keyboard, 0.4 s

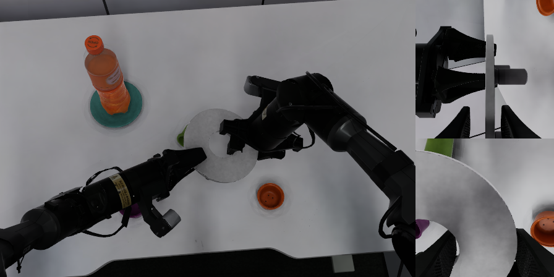R 69 807 298, -32 95 -2, 94 32 -10, 48. L -21 775 268, 84 27 48, -30 95 -1, 25. Camera 947, 0 93 37, 100 0 0

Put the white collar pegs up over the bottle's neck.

R> x14 L> f1 s1 x25
